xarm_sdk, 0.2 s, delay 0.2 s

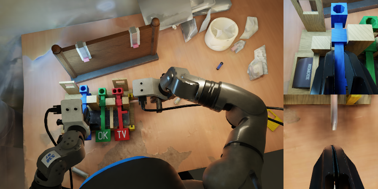R 272 -133 40, 9 32 -94, 94 -35 -3, 0. L 320 74 73, 73 -26 -64, -33 -94 1, 12. Camera 90 -14 687, 32 -14 -94, -40 -92 0
right.set_servo_cartesian([272.5, -132.6, 40.2, -178.2, -19.4, 69.2])
right.set_gripper_position(0)
left.set_servo_cartesian([319.8, 73.8, 73.4, 179.4, -50.4, -18.9])
left.set_gripper_position(121)

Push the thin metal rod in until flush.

right.set_servo_cartesian([272.4, -132.6, 40.2, -178.2, -19.4, 69.2])
left.set_servo_cartesian([318.6, 75.0, 58.2, 179.9, -50.2, -19.6])
left.set_gripper_position(0)
